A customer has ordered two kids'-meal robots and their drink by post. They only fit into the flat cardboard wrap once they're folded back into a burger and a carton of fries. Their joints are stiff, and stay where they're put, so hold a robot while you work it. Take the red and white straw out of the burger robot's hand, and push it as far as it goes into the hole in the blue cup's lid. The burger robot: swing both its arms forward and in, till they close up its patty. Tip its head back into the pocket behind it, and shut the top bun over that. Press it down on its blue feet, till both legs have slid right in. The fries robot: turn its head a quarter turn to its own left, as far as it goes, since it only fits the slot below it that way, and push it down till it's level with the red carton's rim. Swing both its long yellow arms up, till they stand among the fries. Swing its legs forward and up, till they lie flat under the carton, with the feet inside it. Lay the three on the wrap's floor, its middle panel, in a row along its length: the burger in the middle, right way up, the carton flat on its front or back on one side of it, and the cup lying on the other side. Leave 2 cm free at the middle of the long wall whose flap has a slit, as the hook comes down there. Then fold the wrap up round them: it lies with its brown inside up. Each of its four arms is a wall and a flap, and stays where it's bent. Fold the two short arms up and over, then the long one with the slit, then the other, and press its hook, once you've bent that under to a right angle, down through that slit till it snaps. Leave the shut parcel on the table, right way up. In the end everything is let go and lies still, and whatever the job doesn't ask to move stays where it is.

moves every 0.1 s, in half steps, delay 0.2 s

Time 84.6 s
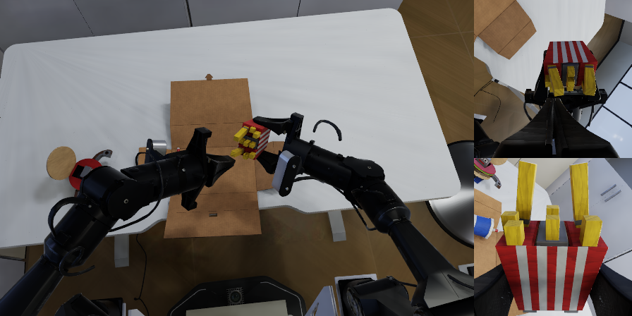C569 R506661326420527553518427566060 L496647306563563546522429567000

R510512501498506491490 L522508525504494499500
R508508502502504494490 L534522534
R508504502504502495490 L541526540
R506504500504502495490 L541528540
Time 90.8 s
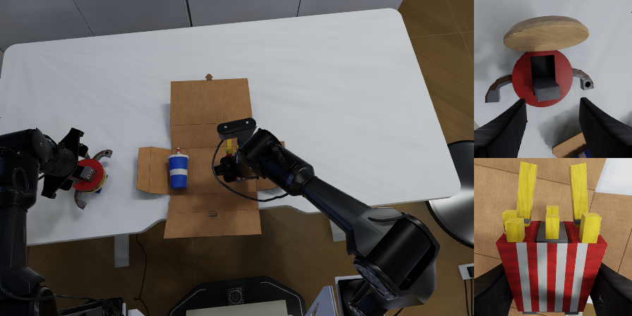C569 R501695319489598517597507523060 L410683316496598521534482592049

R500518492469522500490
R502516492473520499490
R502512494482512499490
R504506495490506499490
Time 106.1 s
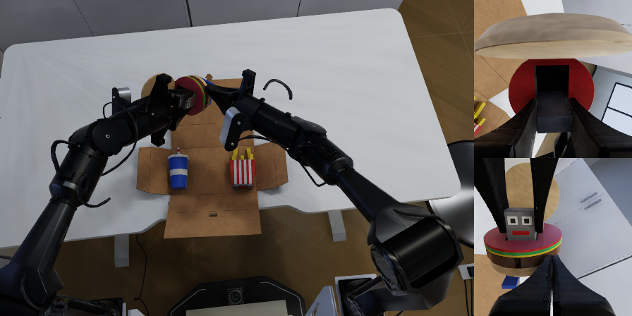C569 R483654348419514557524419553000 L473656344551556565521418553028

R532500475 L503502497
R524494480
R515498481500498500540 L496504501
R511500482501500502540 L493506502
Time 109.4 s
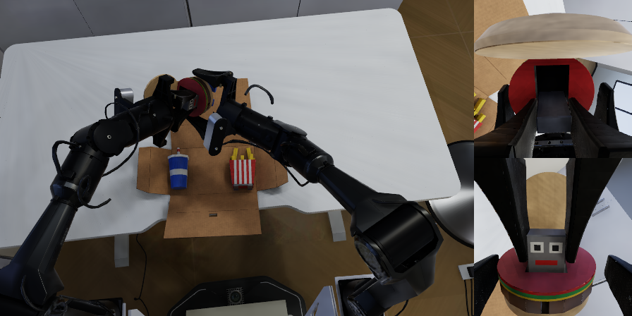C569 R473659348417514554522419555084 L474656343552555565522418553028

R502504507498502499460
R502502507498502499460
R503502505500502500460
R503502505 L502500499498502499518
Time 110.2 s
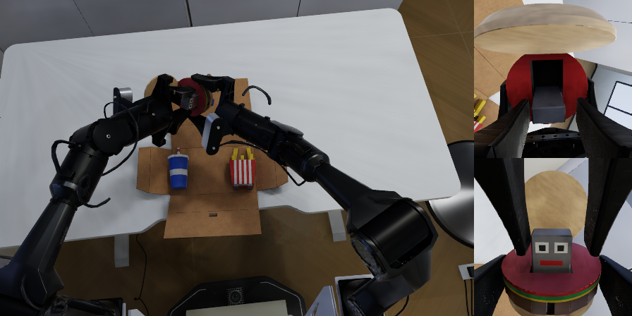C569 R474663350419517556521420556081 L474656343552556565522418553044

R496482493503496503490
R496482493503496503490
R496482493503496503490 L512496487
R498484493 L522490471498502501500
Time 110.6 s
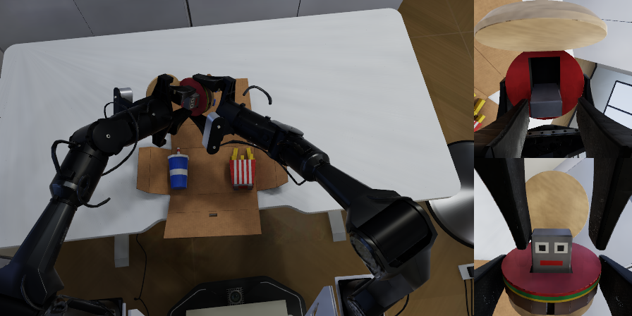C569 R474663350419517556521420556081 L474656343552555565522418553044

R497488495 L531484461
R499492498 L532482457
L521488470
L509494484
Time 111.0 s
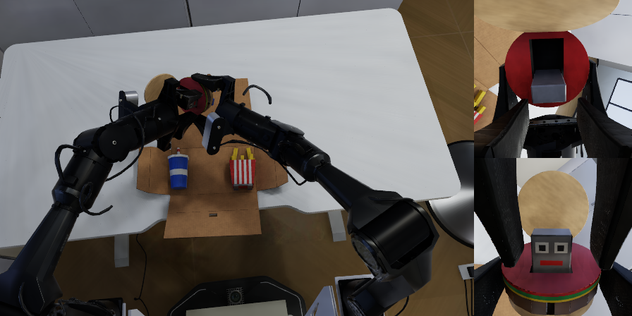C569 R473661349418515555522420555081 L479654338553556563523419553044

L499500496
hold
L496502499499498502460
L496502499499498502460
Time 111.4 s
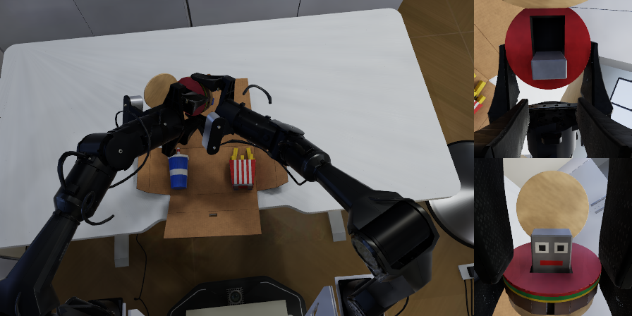C569 R473661349418515554522420555081 L480653336553557563523419554044

L498500499500498500470
L500500500500500500490
hold
hold
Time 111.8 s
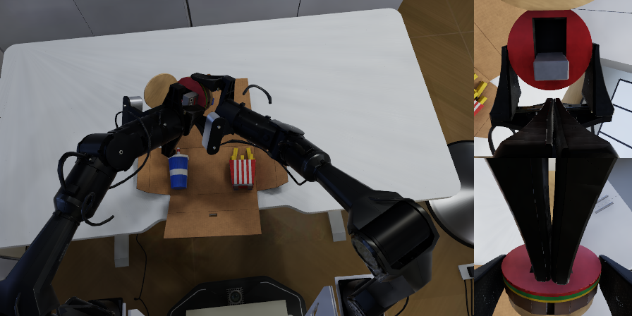C569 R473661349418515554522420555081 L480653336553557563523419554000

hold
L487502509
L474504518
L464506525
L461512529
L472522534
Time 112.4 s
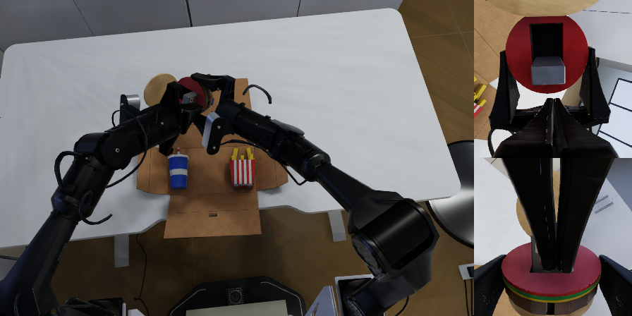C569 R473661349418515554522420555081 L477652338553556564523418553000

L481526538
L493530542
R497500497 L499536543
R493498494 L509540544
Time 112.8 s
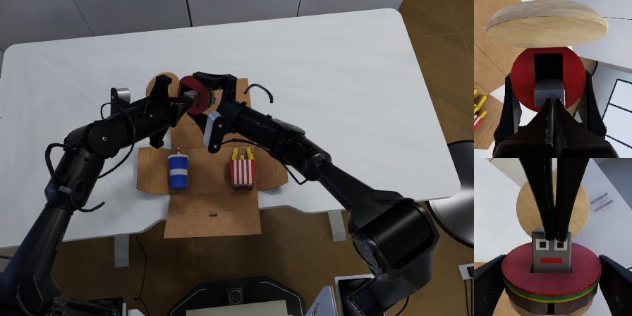C569 R475661350419516556522420555081 L473654343553555564523418552000

R489494489 L515544544
R485492486503494505490 L517538529
R485494486503494505490 L516526517
L508508510
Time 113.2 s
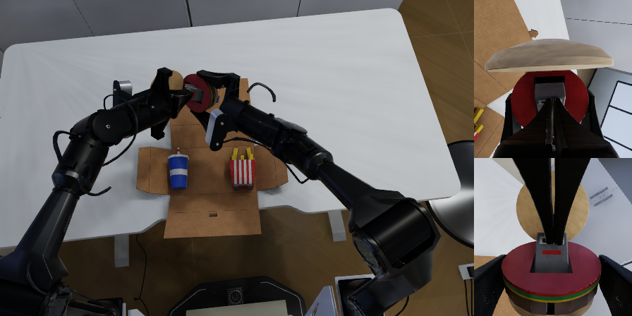C569 R474661349418516555522420555081 L474660348552557563523419554000

L508508510
L492492490
L477476471
L469468461
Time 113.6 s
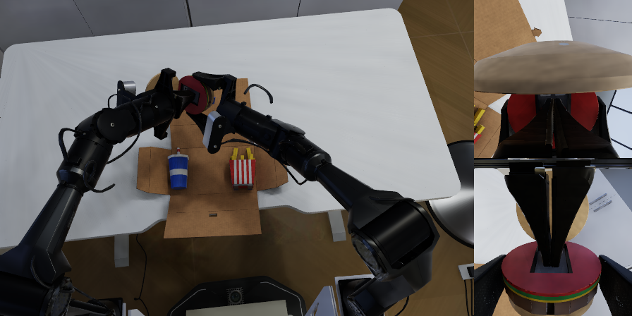C569 R474661349418515555522420555081 L474659348552557563523419553000

R505506505 L458460449
R511512511497506495490 L452460449
R511512511497506495490 L453464452
R509512511497506495490 L468478464
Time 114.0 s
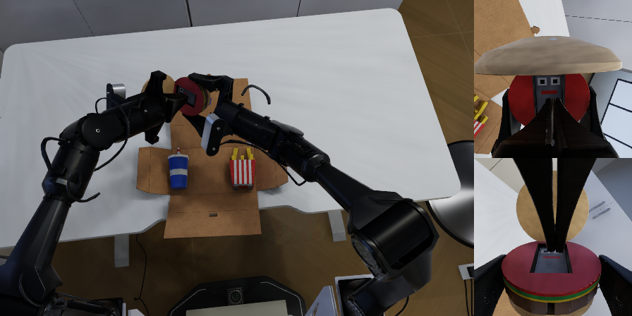C569 R472659348416512553522419554081 L469653342553556564523418553000

R508510508497504497490 L473484470
R507506506 L472486474
R503504503 L471486476
R503504503 L475486477
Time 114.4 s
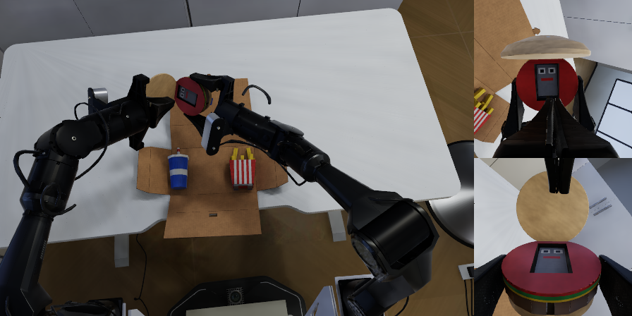C569 R473660348417514554522419555081 L464649338553556564522418553000

L481488480
L482488481
L484488483
L484488483
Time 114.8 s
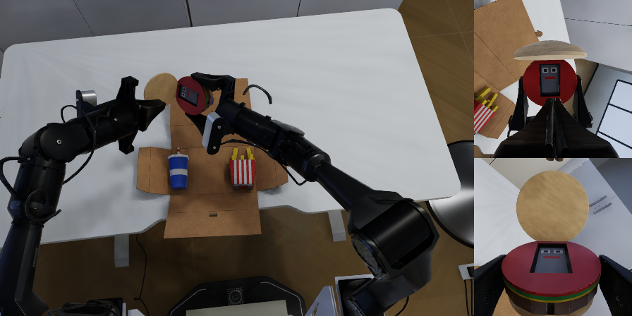C569 R473660349418514555522419555081 L461647335553557563523419554000

L486488484
L490488485
L493492488
L496494491
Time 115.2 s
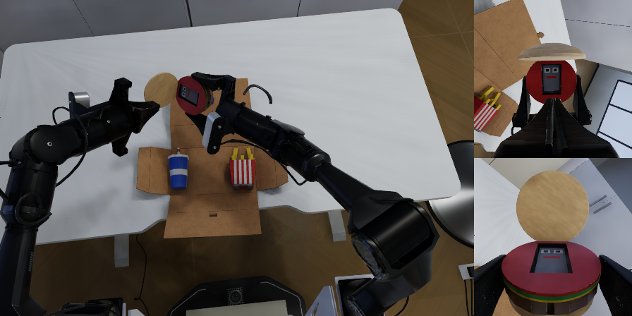C569 R473660349418514555523420555081 L459646334553557563523419554000

L498494493
L498496493
L498496493
L497496495
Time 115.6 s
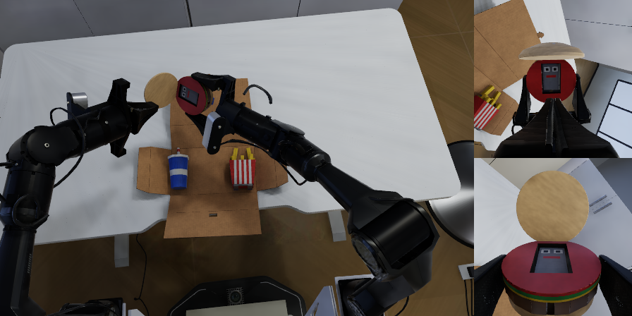C569 R473661349418515555522420555081 L459645333553557563523419554000

hold
hold
hold
hold
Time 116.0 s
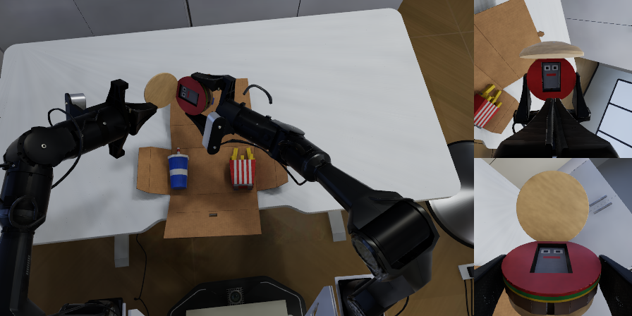C569 R473661349418515555522420555081 L458645333553557563523419554000

L478504519498500501500
L456510538
L448514548
L443522555
L440522558
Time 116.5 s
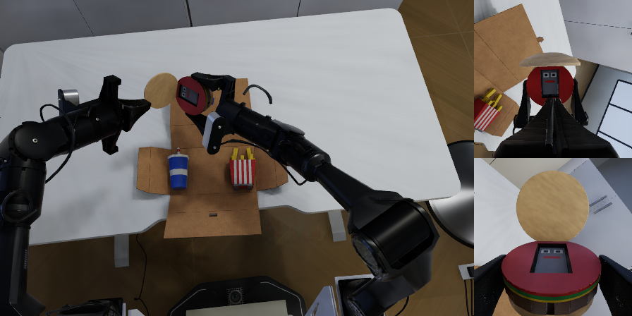C569 R473661349418515555522420555081 L454645335553557563523419554000

L443520555498504501500
L465514536
L485510517
L516522525
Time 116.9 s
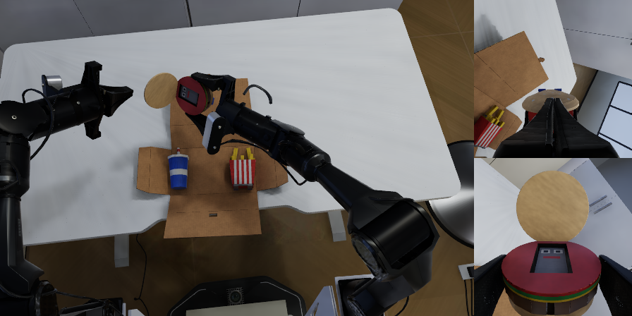C569 R473661349418515555522420555081 L444648344553558562524420554000

L534538542
L538544552
L524532540
L510516525
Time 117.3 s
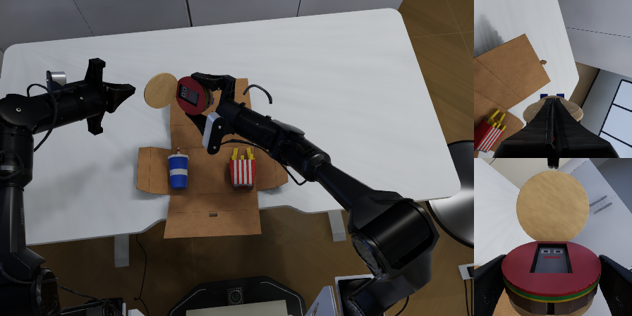C569 R473661349418515555522420555081 L446651347554559561525420555000

L518500501
L533494484
L545490471
L547488465
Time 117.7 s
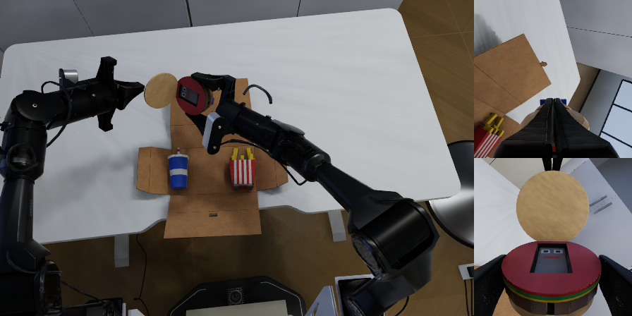C569 R473661349418515555522420555081 L450653349554558561525420554000

L550494468501496498500
L557500474
L559510487
L561518498
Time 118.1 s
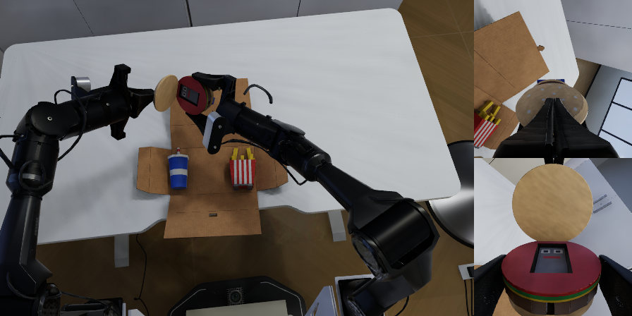C569 R474661349418515555522420555081 L458651343554558561525420554000

L556526509
L553532519
L550540530
L546548537
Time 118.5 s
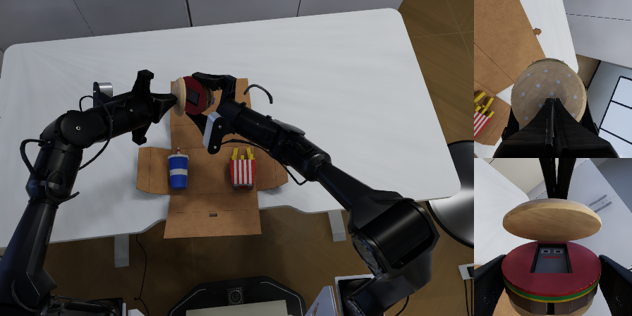C569 R474661349418515555522420555081 L469652342555557562524419553000

L529538531
L515522523
R495492495 L508514515
R493490494 L505512512
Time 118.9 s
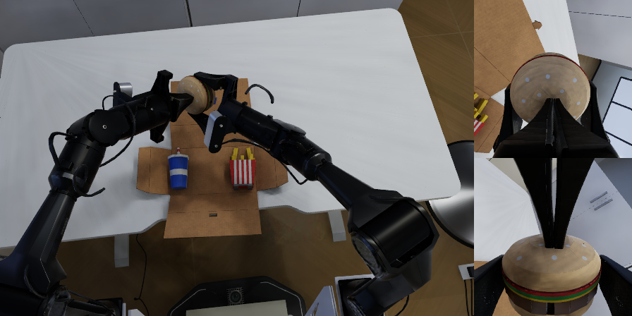C569 R475662350419516556522420555081 L474657345554557561524419554000

R493492494 L505512512
R493490494 L495502503
R493490494 L482490491
R493490494 L472480480
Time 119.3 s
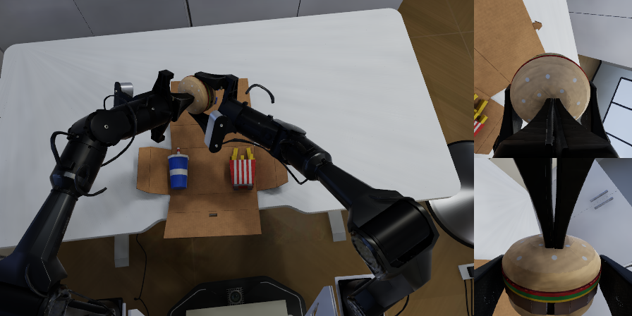C569 R475662350419516556522420556081 L474657345554558561524420554000

R493492494 L465472470
R500492500 L472478474498500501540
R510498509 L483490479498500501540
R511502511501506498490 L492498485498500501540
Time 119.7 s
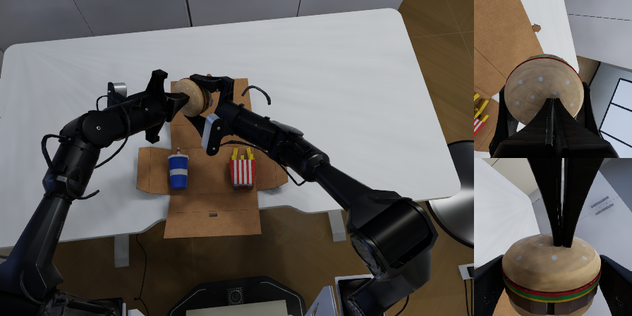C569 R472661348417514553522420556081 L471654344554557562523419554006

R511504511499506498490 L492496490498500499540
R510504509 L494496490498500499540
R510504509 L494498490498500499533
R508506508 L496498491500500500517
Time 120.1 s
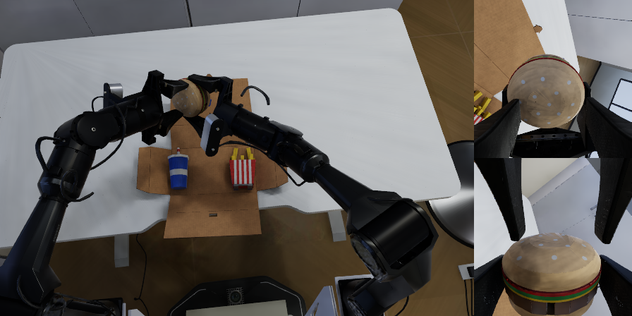C569 R472660348417514554522420555081 L470654343553558562524420555076

R505504505 L495500495500500500506
hold
hold
hold
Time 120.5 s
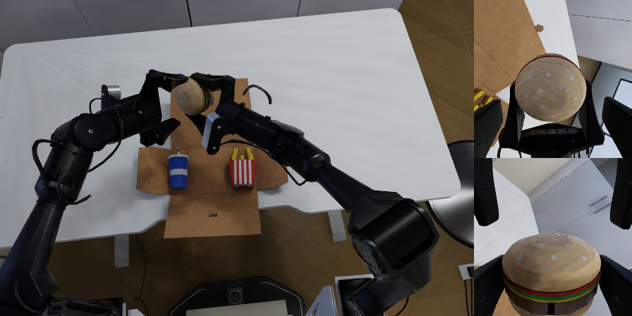C569 R473661349418515555522420555081 L469653342553558562523420555093

L502498499523526529500
L502498499549552557500
L502498501568570579500
L502498501574578587500
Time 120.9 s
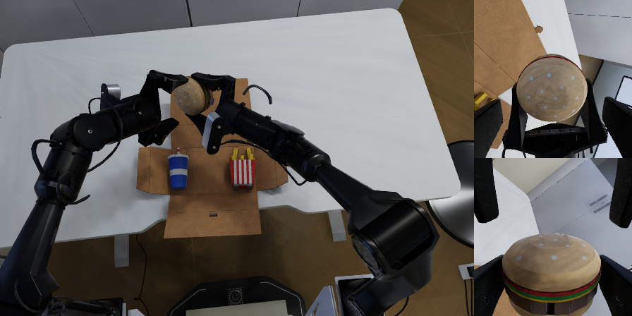C569 R473661349418515555522420555081 L469654341553558561533419548093

L502498501576578587500
L500498500576578587500
L499500502576580587500
L499498502576578587500
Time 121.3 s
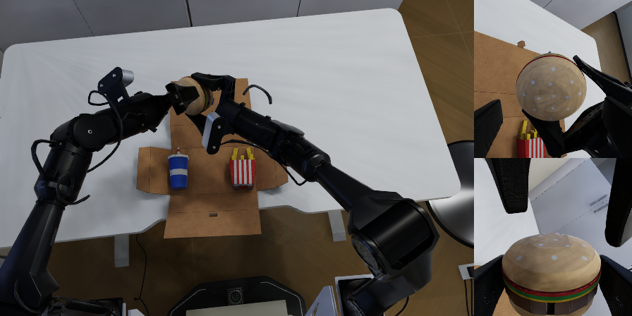C569 R473661349418515555522420555081 L469654341553558561580442485093

L502500507565548551500
L506502510552520514500
L503498513533502494500
L496492514519494493500
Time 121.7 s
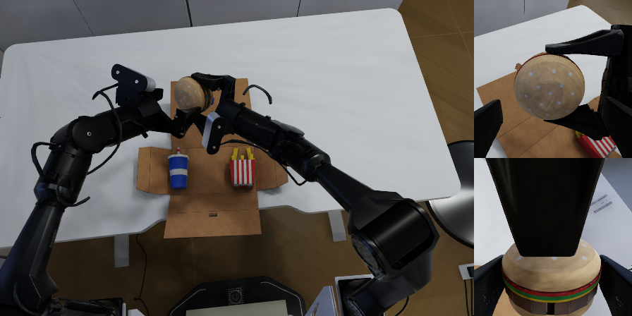C569 R473661349418515555522420555081 L470655341556554563580483443093

L495488511509494496500
L496492507505496497500
L496494507
L496496505
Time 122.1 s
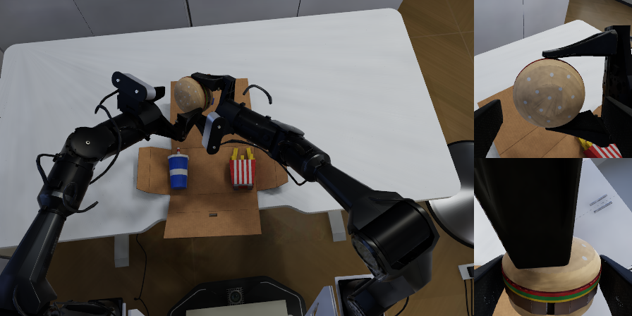C569 R473661349418515555522420555081 L470654342557548567580486442093

L496496505
L499498504
hold
hold
